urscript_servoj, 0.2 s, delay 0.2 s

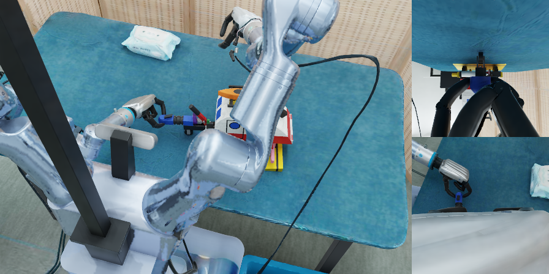R joints 100 -44 -20 -108 -30 37 28, 483 -94 336, -9 74 -67, 99 16 4, 34, tips -8 96 117, -25 122 142, -25 80 84, -39 82 69, -57 80 62. L joints -37 -113 -24 -96 32 75 45, 382 54 66, 17 -85 -49, 98 20 0, 27, tips 26 93 114, 56 115 139, 46 80 85, 53 84 62, 67 80 48. Camera -353 -277 1058, 57 15 -80, 27 -96 1
servoj([1.7526, -0.7618, -0.3489, -1.8866, -0.5227, 0.6407, 0.4945]) # right
rq_move(174) # right
set_thumb([-0.008, 0.096, 0.117]) # right
set_index([-0.025, 0.122, 0.142]) # right
set_middle([-0.025, 0.080, 0.084]) # right
set_ring([-0.039, 0.082, 0.069]) # right
set_little([-0.057, 0.080, 0.062]) # right
servoj([-0.6490, -1.9730, -0.4213, -1.6722, 0.5509, 1.3012, 0.7839]) # left
rq_move(187) # left
set_thumb([0.026, 0.093, 0.114]) # left
set_index([0.056, 0.115, 0.139]) # left
set_middle([0.046, 0.080, 0.085]) # left
set_ring([0.053, 0.084, 0.062]) # left
set_little([0.067, 0.080, 0.048]) # left

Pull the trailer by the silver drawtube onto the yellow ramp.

rq_move(158) # right
set_index([-0.025, 0.121, 0.141]) # right
servoj([-0.6744, -2.0164, -0.4372, -1.6214, 0.5566, 1.2902, 0.7718]) # left
rq_move(255) # left
